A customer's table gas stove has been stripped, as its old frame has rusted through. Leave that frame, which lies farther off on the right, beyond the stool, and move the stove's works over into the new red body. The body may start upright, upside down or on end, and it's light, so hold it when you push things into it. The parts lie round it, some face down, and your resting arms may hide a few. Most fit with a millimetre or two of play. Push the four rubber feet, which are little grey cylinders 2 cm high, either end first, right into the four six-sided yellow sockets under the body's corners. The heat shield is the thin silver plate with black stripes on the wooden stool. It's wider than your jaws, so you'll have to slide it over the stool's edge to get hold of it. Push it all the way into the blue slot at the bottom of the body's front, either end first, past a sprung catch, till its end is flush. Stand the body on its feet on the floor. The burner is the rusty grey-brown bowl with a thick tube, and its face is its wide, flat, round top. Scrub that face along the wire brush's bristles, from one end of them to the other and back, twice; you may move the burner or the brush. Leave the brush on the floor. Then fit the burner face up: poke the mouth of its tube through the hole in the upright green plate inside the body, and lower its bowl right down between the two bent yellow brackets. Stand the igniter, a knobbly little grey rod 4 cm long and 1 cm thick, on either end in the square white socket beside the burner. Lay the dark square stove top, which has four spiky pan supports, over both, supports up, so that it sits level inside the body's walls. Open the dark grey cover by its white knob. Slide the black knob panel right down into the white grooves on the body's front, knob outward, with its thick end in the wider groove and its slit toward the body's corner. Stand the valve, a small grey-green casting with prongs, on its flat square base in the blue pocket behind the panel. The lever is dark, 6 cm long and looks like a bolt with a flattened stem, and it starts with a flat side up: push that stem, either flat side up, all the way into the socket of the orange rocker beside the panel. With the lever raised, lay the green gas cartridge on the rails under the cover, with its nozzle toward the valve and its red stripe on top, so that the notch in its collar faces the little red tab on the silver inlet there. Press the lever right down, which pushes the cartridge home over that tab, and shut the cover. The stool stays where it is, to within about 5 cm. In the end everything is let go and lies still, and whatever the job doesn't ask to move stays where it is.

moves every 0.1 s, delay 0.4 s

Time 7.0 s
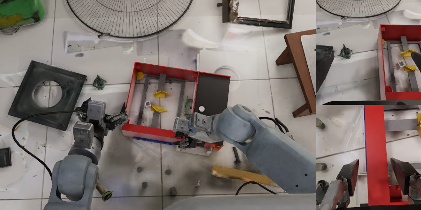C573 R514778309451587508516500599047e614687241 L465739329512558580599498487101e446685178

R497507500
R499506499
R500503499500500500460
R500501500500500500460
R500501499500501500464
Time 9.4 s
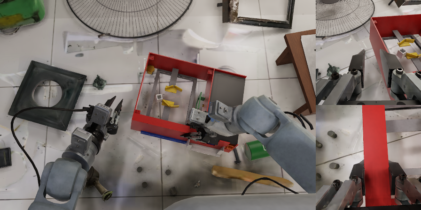C573 R522763309441581503521511597024e621683237 L474735328535548581591503459021e429679180

R524475512497505508490 L511498497504511501500
R523471509496504511490 L515497496505513501500
R523475510497504509490 L511497499505512502500
R525476511497505508490 L512498498505512502500
R524472509496505510490 L513496498506513501500
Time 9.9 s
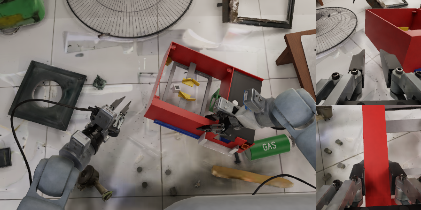C573 R533752312430571502526523594024e627679232 L481733326551541576580509441021e422677184

R523475509497504509490 L512498498505511501500
R524475511496505509490 L512498497505512501500
R524471510495506512490 L515496496506514501500
R520476509497505509490e513487501 L510498499504511502500
R519476510497505509490e513486503 L512498498505512502500
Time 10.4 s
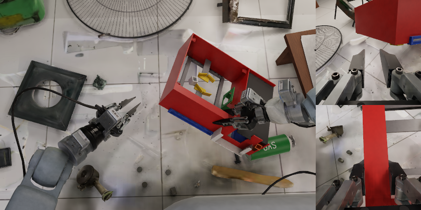C573 R544741315419559502528535589024e632675229 L488730325566535567565517426021e416677191

R516472508495505512490 L517495496507516501500
R512469511494506514490 L518495497508518501500
R510471512494507514490 L517495498508518502500
R501474510494506514490e503497503 L517495498508518502500
R495475509494506514490e503497503 L518495498508518502500
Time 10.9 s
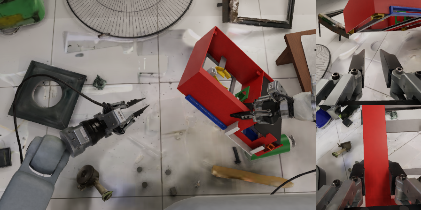C573 R554731317411545505529549582024e636671228 L495728323579530553547526416021e412677199

R488479509494506513490 L518495498508517502500
R482480509494506514490 L519494498508517501500
R477480507494506515490 L511497499504510501500
R476480508494507515490e493508498 L503500502
R476479509494507515490e494506499
